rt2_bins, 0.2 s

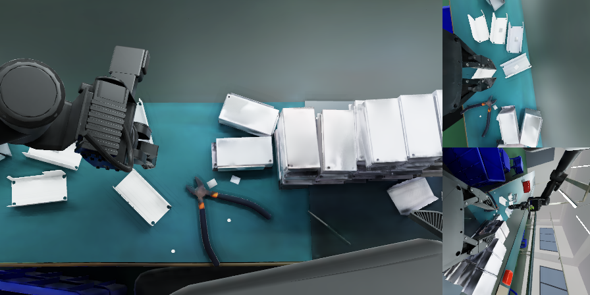R 149 -213 191, 68 68 -26, 71 -71 0, 70. L 319 161 60, 0 0 -100, -25 -97 0, 25. Camera 148 35 836, 22 -2 -97, -11 -99 0

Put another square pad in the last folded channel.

0 128 128 128 128 128 128 90 122 112 127 128 129 132 195
